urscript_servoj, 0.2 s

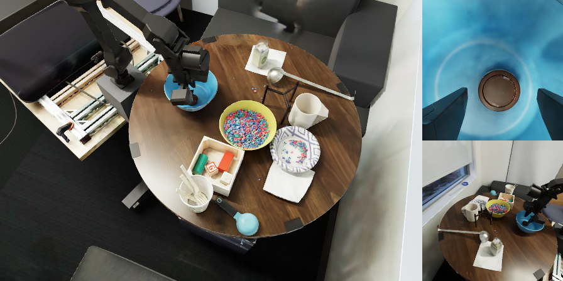R joints 19 80 49 -45 -4 -16, 253 102 55, 20 15 -97, 59 -81 0, 54. Camera 702 -289 872, -31 33 -89, 74 68 0
servoj([0.3397, 1.3946, 0.8565, -0.7878, -0.0691, -0.2774])
rq_move(95)

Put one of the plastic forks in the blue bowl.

servoj([0.2813, 1.3640, 1.0518, -1.0066, -0.0614, -0.2830])
